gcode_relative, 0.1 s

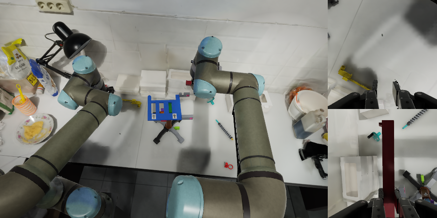R 538 -156 351, 33 4 -94, -94 4 -33, 19. L 476 288 248, 19 3 -98, -45 89 -6, 27. Camera -96 -38 1053, 56 2 -83, 6 -100 2

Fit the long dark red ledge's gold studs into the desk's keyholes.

T1 G91 G1 X-5.8 Y8.9 Z5.2 A0.4 B-0.4 C0.2 S0.1
T2 G91 G1 X0.0 Y0.0 Z0.0 A0.0 B0.0 C0.0 S27.5
